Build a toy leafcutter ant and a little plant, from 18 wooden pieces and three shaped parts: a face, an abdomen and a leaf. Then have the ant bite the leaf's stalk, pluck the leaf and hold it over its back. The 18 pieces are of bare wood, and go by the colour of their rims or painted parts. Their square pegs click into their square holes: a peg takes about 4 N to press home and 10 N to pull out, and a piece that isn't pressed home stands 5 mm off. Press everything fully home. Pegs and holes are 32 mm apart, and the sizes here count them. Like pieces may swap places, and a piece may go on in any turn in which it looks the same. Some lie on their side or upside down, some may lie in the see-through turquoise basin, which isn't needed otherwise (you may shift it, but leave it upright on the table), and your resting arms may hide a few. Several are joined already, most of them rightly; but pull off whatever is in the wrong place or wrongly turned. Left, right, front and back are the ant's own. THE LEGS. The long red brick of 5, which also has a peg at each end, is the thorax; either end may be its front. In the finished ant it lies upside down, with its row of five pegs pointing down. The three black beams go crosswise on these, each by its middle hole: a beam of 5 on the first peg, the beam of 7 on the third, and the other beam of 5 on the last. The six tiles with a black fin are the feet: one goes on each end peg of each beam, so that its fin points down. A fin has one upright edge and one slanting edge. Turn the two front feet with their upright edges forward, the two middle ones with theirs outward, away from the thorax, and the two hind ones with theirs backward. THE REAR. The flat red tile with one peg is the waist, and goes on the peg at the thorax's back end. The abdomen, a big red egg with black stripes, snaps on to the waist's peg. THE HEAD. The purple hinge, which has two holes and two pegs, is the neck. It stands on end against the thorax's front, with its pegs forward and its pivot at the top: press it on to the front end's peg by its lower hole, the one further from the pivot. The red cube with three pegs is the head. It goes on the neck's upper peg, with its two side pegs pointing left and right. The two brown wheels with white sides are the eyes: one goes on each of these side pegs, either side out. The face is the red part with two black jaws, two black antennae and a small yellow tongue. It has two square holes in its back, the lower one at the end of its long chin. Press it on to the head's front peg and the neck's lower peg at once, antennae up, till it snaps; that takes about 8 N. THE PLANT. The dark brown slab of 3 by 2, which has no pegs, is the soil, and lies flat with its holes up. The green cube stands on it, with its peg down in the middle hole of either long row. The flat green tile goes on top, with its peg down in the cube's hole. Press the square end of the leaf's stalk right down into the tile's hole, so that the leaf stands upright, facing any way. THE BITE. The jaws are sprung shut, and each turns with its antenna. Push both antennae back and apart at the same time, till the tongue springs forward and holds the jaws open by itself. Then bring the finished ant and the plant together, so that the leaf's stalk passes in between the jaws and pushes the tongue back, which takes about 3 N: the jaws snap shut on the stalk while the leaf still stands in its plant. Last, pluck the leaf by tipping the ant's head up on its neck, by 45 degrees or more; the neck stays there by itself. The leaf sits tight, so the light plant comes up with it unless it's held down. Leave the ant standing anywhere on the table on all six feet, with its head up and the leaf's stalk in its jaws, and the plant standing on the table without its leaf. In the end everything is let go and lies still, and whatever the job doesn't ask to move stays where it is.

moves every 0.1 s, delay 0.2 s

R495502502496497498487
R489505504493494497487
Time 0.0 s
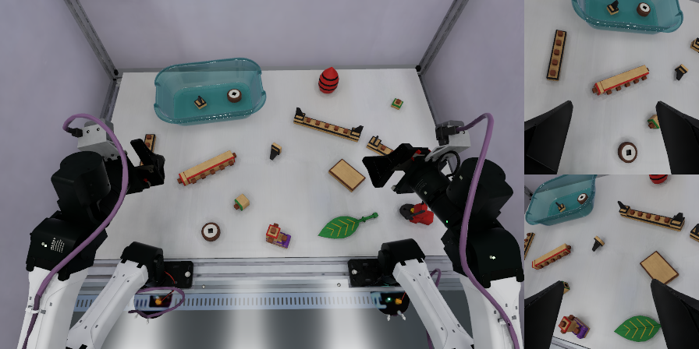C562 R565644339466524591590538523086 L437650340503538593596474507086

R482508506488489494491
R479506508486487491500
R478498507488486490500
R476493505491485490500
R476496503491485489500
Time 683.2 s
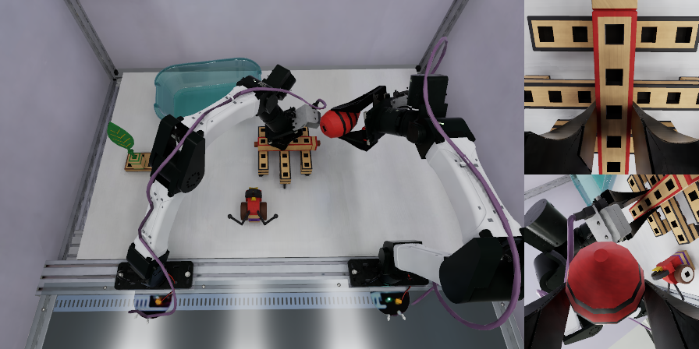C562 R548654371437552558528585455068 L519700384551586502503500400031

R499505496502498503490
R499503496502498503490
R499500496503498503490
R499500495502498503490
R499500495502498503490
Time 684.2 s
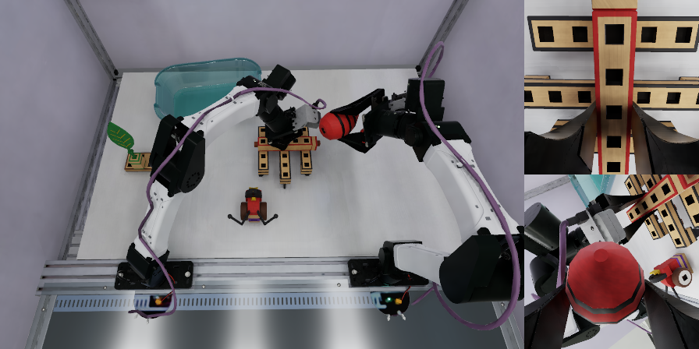C562 R548656371437551558528585455068 L519700384551586502503500400031

R499499494502498503490
R499499494502498503490
R499499494502498503490
R499499494502498503490
R499499494502498503490
R499499495
R499498497
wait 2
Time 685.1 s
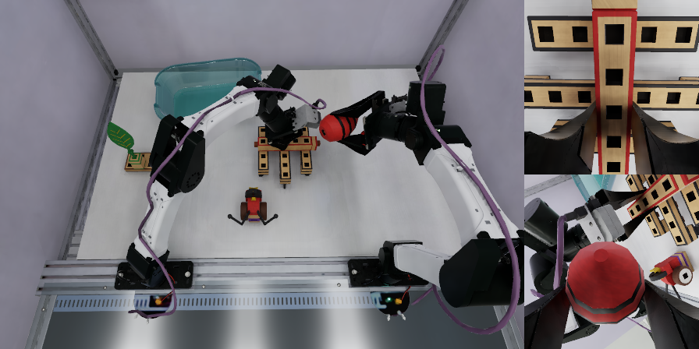C562 R547656370435549558526586457068 L519700384551586502503500400031

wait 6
R502486505498502499490
R504472509497503498490
R508456515494506496490
R512447519492508494490
R518471522487513491490
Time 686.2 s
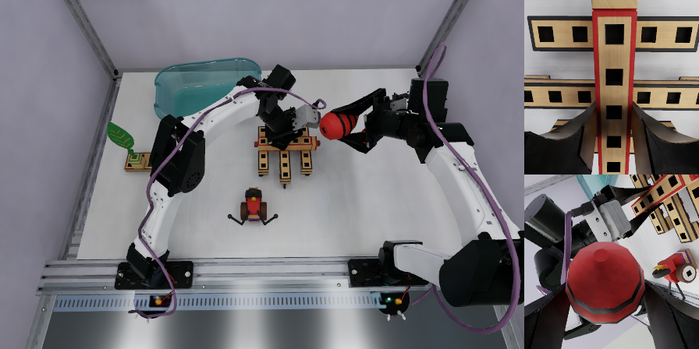C562 R547649371435548559526587457068 L519700384551586502503500400031

R523499522482516488490
R527532520478518487490
R529547520477518486490
R525543515481515488490
R524540513484514488490
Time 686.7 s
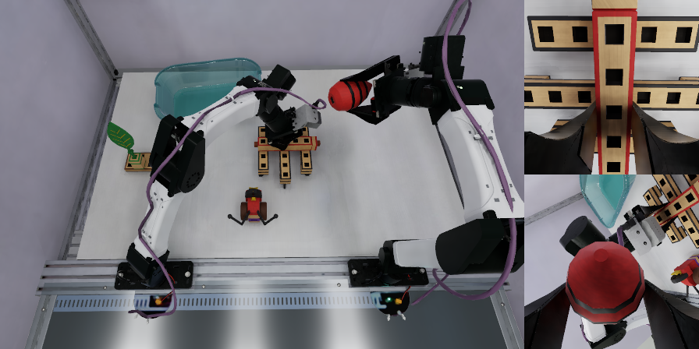C562 R553643381449561560527578444068 L519700384551586502503500400031

R524539512485513488490
R525542512485513487490
R524549512485512487490
R524552511486511487490
R523553509487511488490
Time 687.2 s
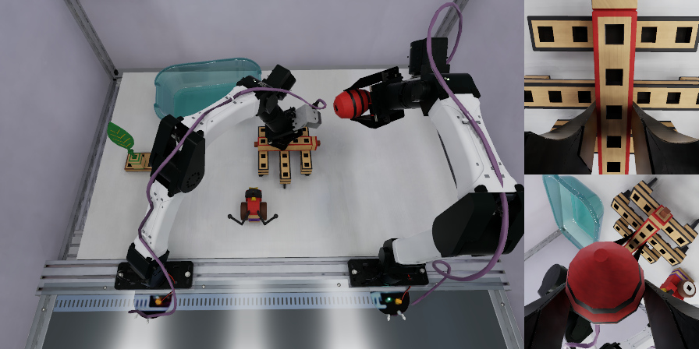C562 R559657386464575555527565429068 L519700384551586502503500400031

R521555508489509489490
R519555508492508490490
R517554508493507491490
R515553507495506492490
R513550507496506492490
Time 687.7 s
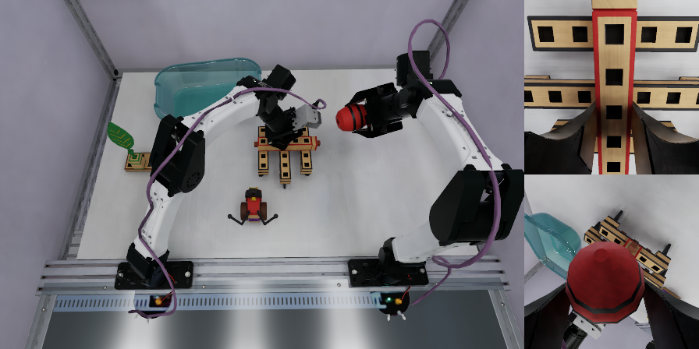C562 R564675387475584548527553420068 L519700384551586502503500400031

R512547505497505493490
R510537505498505494490
R502528505498504494490
R496521505499503495490
R492518504498503495490
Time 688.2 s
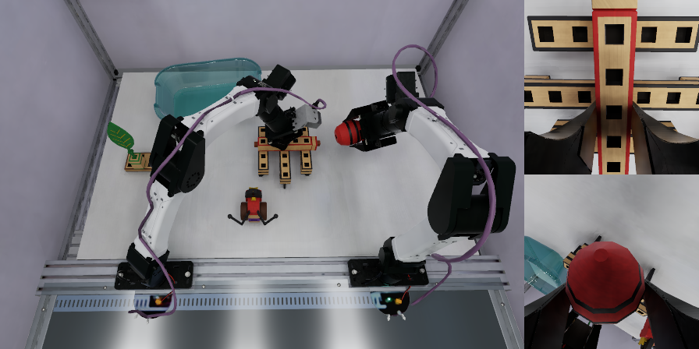C562 R566690387480586546525550417068 L519700384551586502503500400031

R490518501497502496490
R492518500497502496490
R495517500497502496490
R496517499496503495490
R495516499496502495490
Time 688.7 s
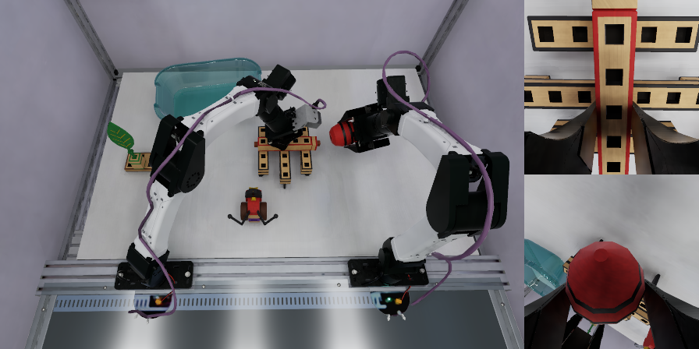C562 R562692388481586547525551418068 L519700384551586502503500400031

R495517499496502495490
R498516498496502495490
R501515498496502495490
R503513498496502496490
R503512497496502496490
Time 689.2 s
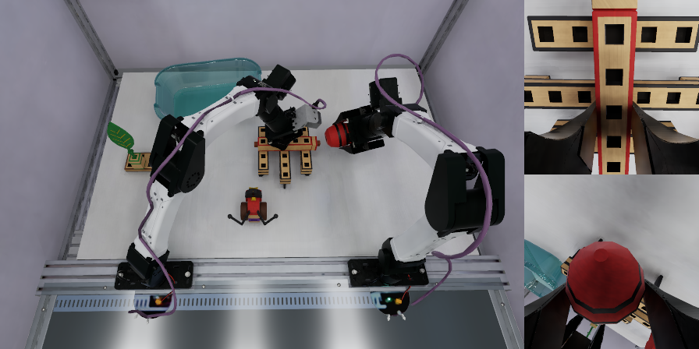C562 R560694388482586547525551417068 L519700384551586502503500400031

R503512497496501496490
R503512497496501496490
R503512497496501495490
R503512497496501495490
R503512497496501495490
R503512497496501496490
R503512497496501496490
R502511497497501496490
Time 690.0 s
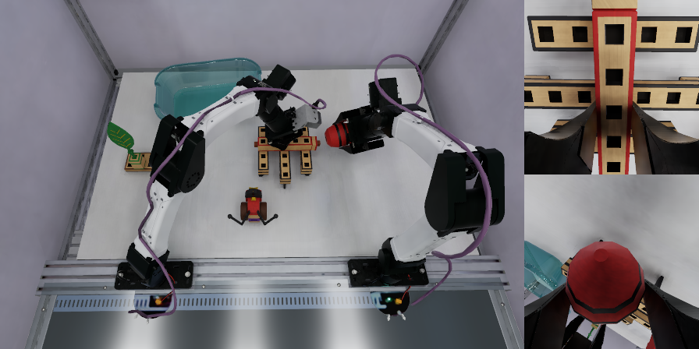C562 R560694389482586547525550417068 L519700384551586502503500400031

R502508497497501496490
R502508497498501497490
R502507497498501497490
R502507497498501497490
R502506498498501497490
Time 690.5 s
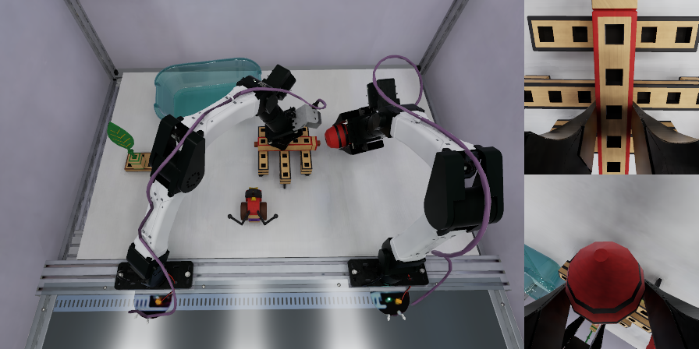C562 R560695388483587547525549417068 L519700384551586502503500400031

R502505498498501497490
R502505498498501497490
R501505498498500497490
R501505498498500497490
R501505498498500498490
R502505498498500498490
R502505498498500497490
R501505498498500497490
R501505498498500498490
R498505499498500498490
R495506500498499498490
R493506501499498498490
R494506501499498498490
R494504502
R494503503500498498490
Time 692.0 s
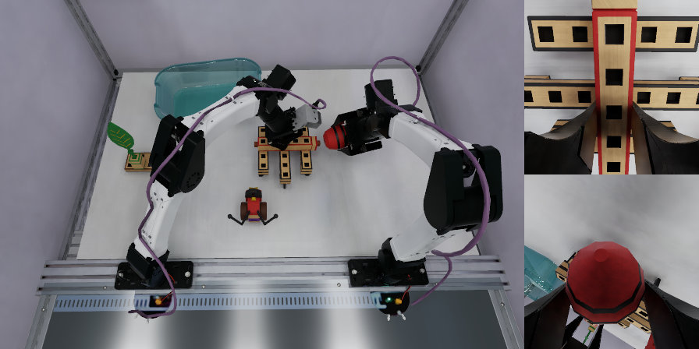C562 R558696388483587546526549417068 L519700384551586502503500400031

R494503503
R496503503
R498502503
R499501503
R499501503
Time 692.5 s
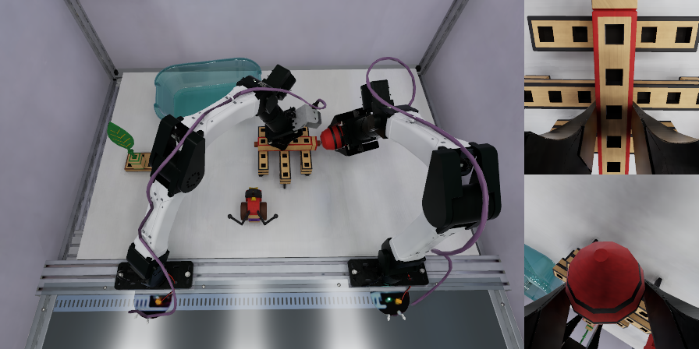C562 R557697388482587546528549417068 L519700384551586502503500400031

R500501503
R501499503
R502496504
R501495504
R501495504
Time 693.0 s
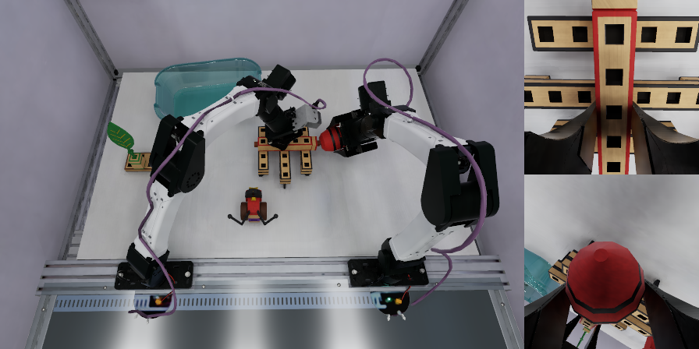C562 R556698388483588545529548417068 L519700384551586502503500400031

R501495504
R501495504
R501495504
R501496503
R501498501
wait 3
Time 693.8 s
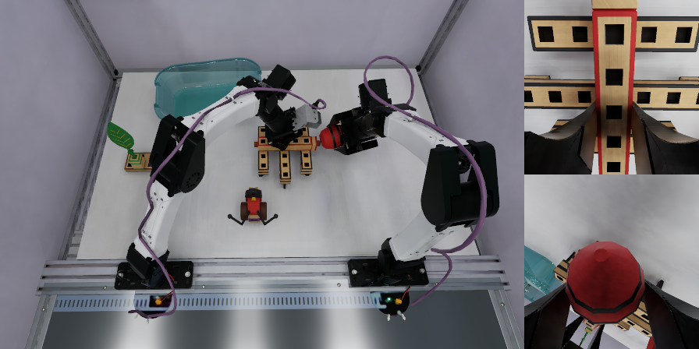C562 R556697389483587546529549418068 L519700384551586502503500400031

R499500499
R497500499
R493499499500499502490 L503500499500501499490
R490498499500498503490 L507501499
R489500495499497504490 L510500500501502497490
R489502493498496504490 L512499501502502496490
R490506488496496504490 L514496505503502495490
R490511482494495503490 L515493508505502494490
R490516476491495502490 L516489512507502493490
R491520470489494502490 L518486516509501492490
R492522467487494501490 L518484519510501491490
R492525464486494501490 L519482521511501491490
R492525463486494501490 L519481521511501491490
R492525464486494501490 L519480522512501491490
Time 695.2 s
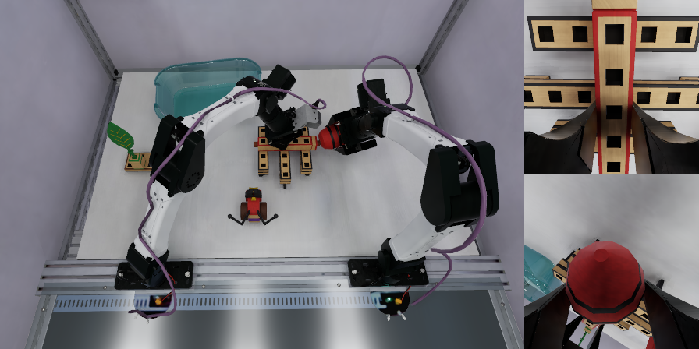C562 R556697389483588545529548417068 L519700384551586502503500400031

R493522468487494502490 L520480522512501490490
R493522468487495503490 L521480522512501490490
R492522468488498505490 L520481521511501490490
R491523468488501508490 L520482520511501491490
R491523468489504511490 L520483519510501491490
R490522470490506513490 L519485517509502491490
R488519473491507515490 L520487514508502492490
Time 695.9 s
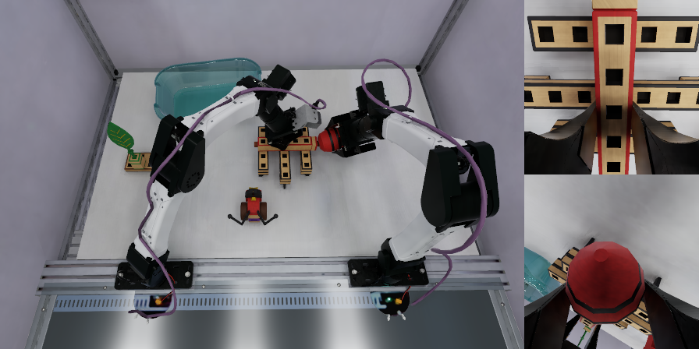C562 R555699387482587545525548416068 L519700384550586502503500400031

R486516476492507516490 L520490511507502492490
R484512480494506516490 L521493507505503492490
R482508483496505517490 L521496504504503493490
R475503485497501517490 L527498500503505491490
R471498486499498518490 L531500497502506491490
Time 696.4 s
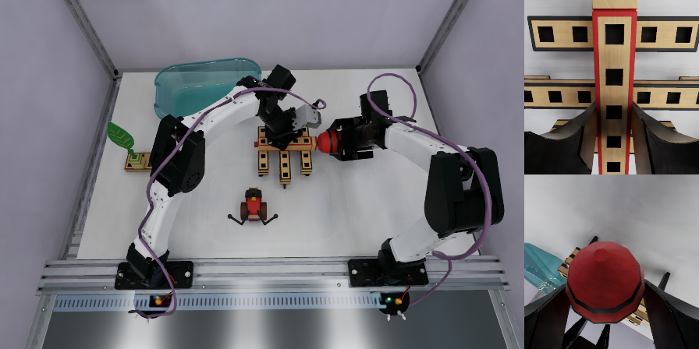C562 R554700386477585548509551414068 L519700384550586502503500400031

R467495487500495517490 L534502494501507490490
R467493488501493516490 L535503494501507490490
R466490488501491515490 L537504492500508489490
R464488488502489515490 L539504491500509488490
R461487488502488516490 L542505489500509488490
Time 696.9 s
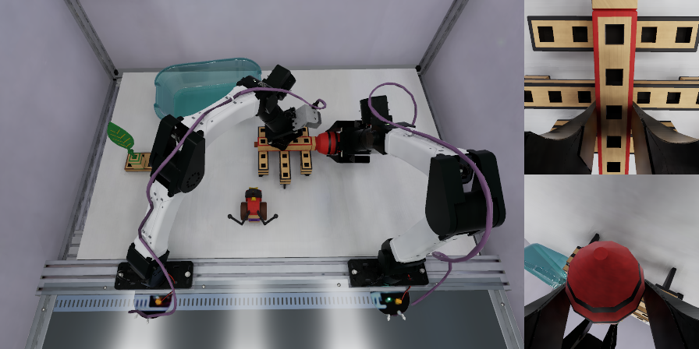C562 R553700386475584549501551414068 L519700384550586502503500400031

R459485488502487517490 L544506488500510487490
R457483488503486518490 L546507487499510487490
R455482488503486518490 L547507486499510486490
R455482488503485517490 L547507486499510486490
R456481489503484517490 L547507486499511486490
R456481489503485517490 L547507486499511486490
R455481489503485517490 L547507486499511486490
R456482489503485517490 L546507486499510486490
R456482489503485517490 L546507486499510486490
R456481489503485517490 L546507486499510486490
R456481489503485517490 L546507486499511486490
R456482489503485517490 L547507486499511486490
R456481489503485517490 L547507486499511486490
R456482489503485517490 L547507486499510486490
R456482488503485517490 L547507486499510486490
R454480488503485516490 L547507486499511486490
R453479487503485515490 L548508486499511486490
R452479486503488515490 L548508485499511486490
R451479485503491515490 L548507485499511486490
R453479487503485515490 L548508485499511486490
R455480490504477516490 L548508486499511486490
R452478489504479515490 L548508486499511486490
R450476489504483512490 L548507485499511486490
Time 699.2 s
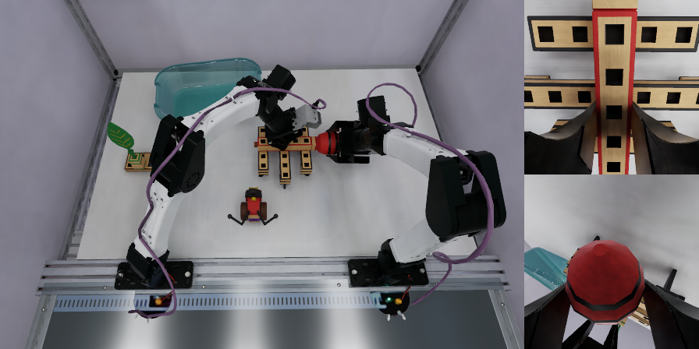C562 R553700386478584549501551414068 L519700384550586502503500400031

R452478488503484516490 L548507485499511486490
R454480487503484520490 L548508485499511486490
R455483485502483525490 L548507485499511486490
R455483485502483526490 L548508486499511486490
R453481486503483522490 L548508486499511486490
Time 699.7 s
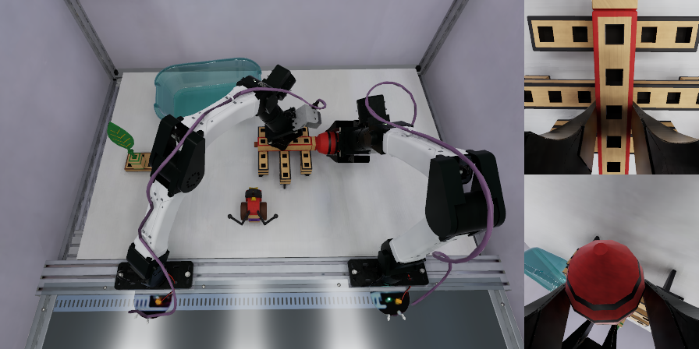C562 R553701386478584549502551414068 L519700384550586502503500400031

R452479487503483517490 L548507486499511486490
R453479487503483516490 L548507485499511486490
R453479487503483517490 L548507486499511486490
R453479487503483517490 L548508486499511486490
R453479487503483517490 L548507486499511486490
R453479487503483517490 L548507485499511486490
R453479487503483517490 L548508485499511486490
R453479487503483517490 L548507486499511486490
R453479487503483517490 L548508486499511486490
R453479487503483517490 L548507486499511486490
R453479487503483517490 L548507486499511486490
R465484490502488513490 L536506489499508490490
R476490494501492508490 L524504493500505493490
R486494496501495505490 L515502496500503496490
R493497498500497502490 L507501498500502498490
R498500499500499500490 L502500499500501500490
R501501500500500499490 L497503499499500502490
R504502500500502498490 L493504498499499503490
R506503500 L490505499499499504490
R507503500499503497490 L488506499499498505490
R510504500499503496490 L486507499498498506490
R511505500499504496490 L483508499498497507490
R513505501499504495490 L481509498498497508490
R513505500499504495490 L481510497497497509490
R513506500499504495490 L480510497497497509490
R513506500499504495490 L480510497497497509490
R513506500499504495490 L480510497497497509490
R513506500499504495490 L480510497497497509490
R513506500499504495490 L480510497497497509490
R512506500499504495490 L480510497497497509490
R512505500499504495490 L480510497497497509490
R512505500499504495490 L480510497497497509490
R512505500499504495490 L480510497497497509490
R512505500499504495490 L480510497497497509490
R512505500499504495490 L480510497497497509490
R506503500500502498490 L490505499499499505490
R500500500500500500490 L500500500500500500490
R500500500500500500519 L500500500500500500521
R501501500500500500519 L499501501500500500521
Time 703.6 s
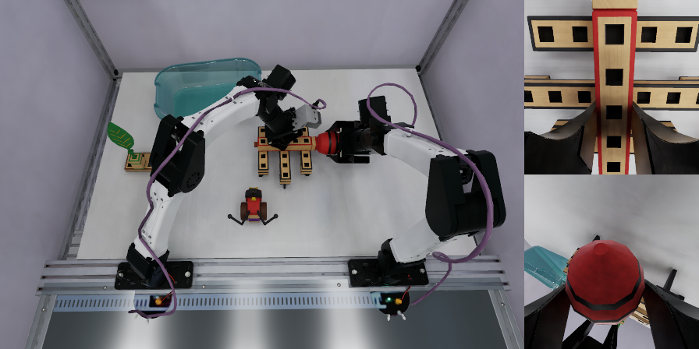C562 R554701386477584549501551414068 L519700384550586502503500400032

R500501500500500500516 L498501502500499500519
R493499498499498503500 L502497507502499498500
R488498496499496505500 L503496508503499498500
R487497496499495506500 L503496508503499498500
R485497495499495507500 L503496508503499498500
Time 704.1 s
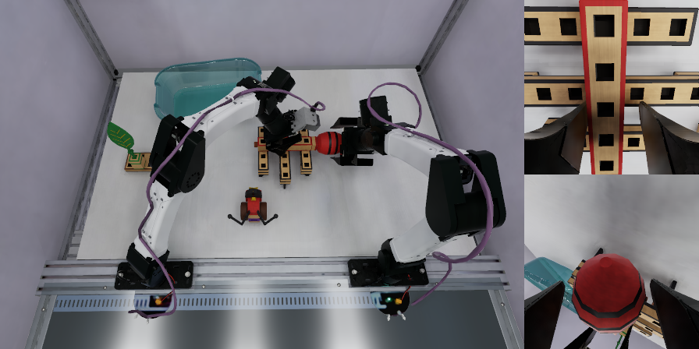C562 R558702387485585551500552414085 L518701382548587499503497400051

R487475489501495507500 L491477510505499497506
R490453482503495508500 L479458513506500496506
R490444477503492506493 L466456512507500496512
R489439475504489506493 L456454515508500495508
R487450473502486504495 L455457515509500493506
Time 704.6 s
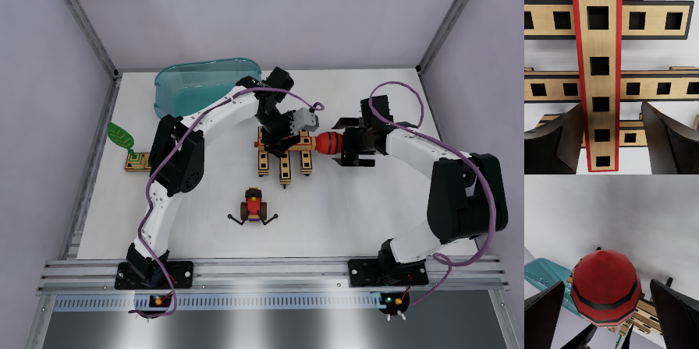C562 R559692385485583554500554416081 L511698381546589497504495400061

R484474472498481502493 L467452514511501491500
R481487474496477500494 L479447513512502490500
R479491479497475500495 L489442513513503489500
R477491484498474501495 L496436512514503488500
R476493487499474501495 L500430513516503487500
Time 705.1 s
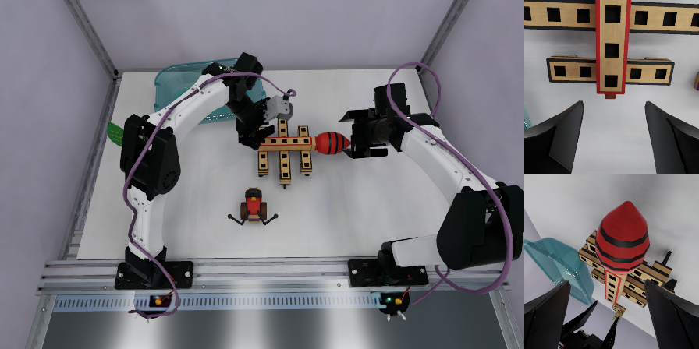C562 R559683380484583553512555417073 L498689382548588501506498400063

R476496488499473501500 L504423516517502486500
R475497489499473501500 L506418514518502485500
R475496489499473501500 L505418511518501485500
R475494490500473502500 L503420508518501485500
R475493489501472502493 L502423500515498487500
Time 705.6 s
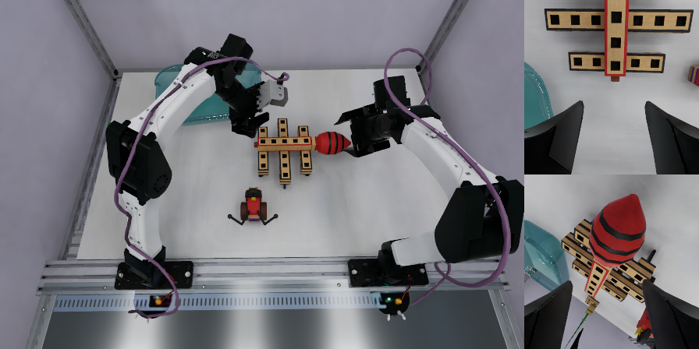C562 R558682380480585549533553422069 L497672383555583508505506400063

R475492487501472502493 L503423494513496488500
R475491487501472503495 L502426489511493490500
R475490487502469502500 L503441485507491492500
R475489487502467502500 L504456483504489495500
R474489486503465501494 L504469484502487498500
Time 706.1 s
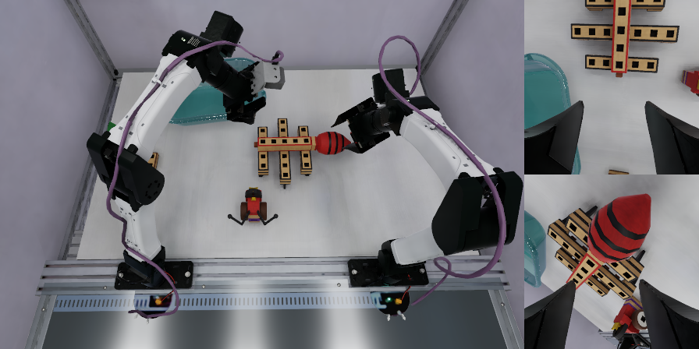C562 R556681380476586546552551432063 L497654379561578515509512401063

R474488486503464501494 L503475486501485500500
R475488485504463502492 L503477484500480501500
R474488485504462502500 L502476479500476501500
R475488484504462502495 L502474475501472501500
R475488484504462502500 L500474474501470501500
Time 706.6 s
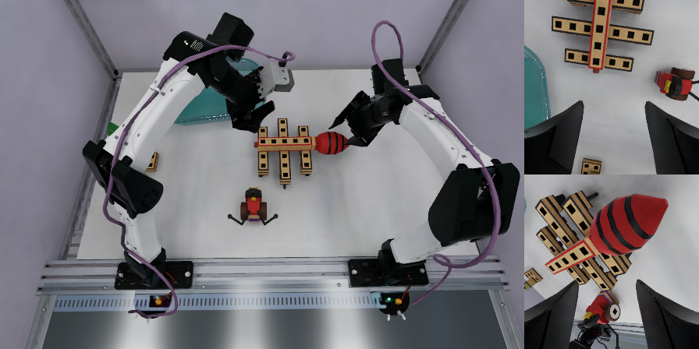C562 R554678380470586541576547456054 L500653367552584516523504403063

R475488485505462503500 L498477475501468501500
R475488485505462504500 L497480478501466500500
R475488486505462504500 L496482480503465499500
R475488487506462505500 L496480480504465498500
R475489487506462505500 L496478482506464496500
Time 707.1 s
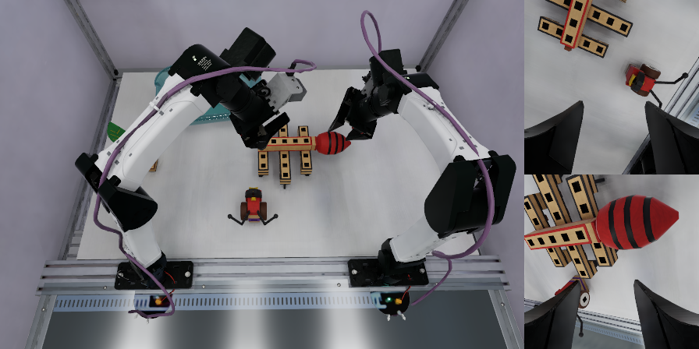C562 R553676379465587535589543483052 L501650354540589523548502412063

R475490487506463506500 L496476484508464494500
R475491488507463506500 L495476486509464492500
R474492489507463507500 L494476487511464491500
R474493490508463508500 L494474489512464488500
R474494491508463508500 L494474491513465487500
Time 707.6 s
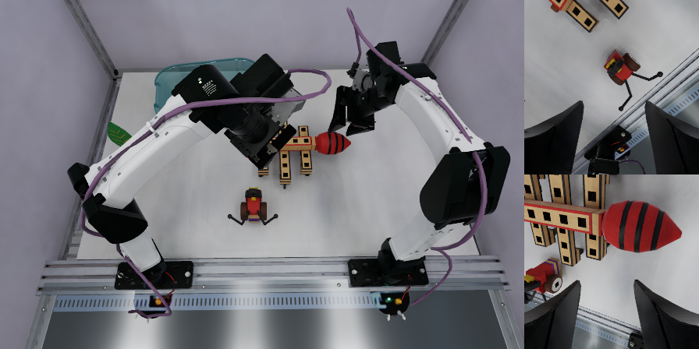C562 R552675379459586529591538517052 L500648341528589536573504432063

R474494492509463509500 L494473494514466485500
R473493493509463509500 L494472496515466483500
R472493494509463510500 L494472498516467481500
R472492494510464510500 L494470499516468480500
R471493494510464511500 L494468502517469478500
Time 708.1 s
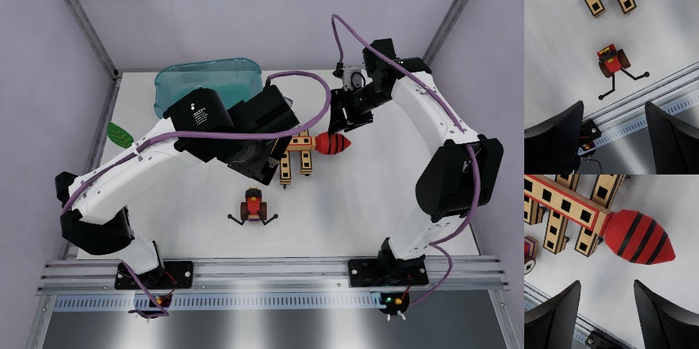C562 R551676381453585523580530552052 L498644331520583552592503461063

R471493494510464511500 L495467503517470476500
R470492495510464512500 L496471504517471475500
R469492496511465512500 L497474505517472474500
R470492494510467513500 L502492509515476479500
R470491493509470513500 L507508512512481484500
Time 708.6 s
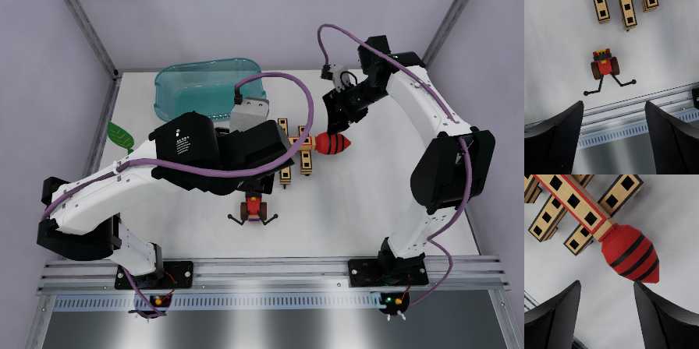C562 R549677383448584517561522576052 L496640326518573566598491483063

R470490493508472514500 L512519514510485489500
R469490495508471514500 L518520514508489491500
R467491495509469514500 L521518513507492491500
R466491496510468515500 L520518513506494493500
R465491495511467515500 L520522514506495495500
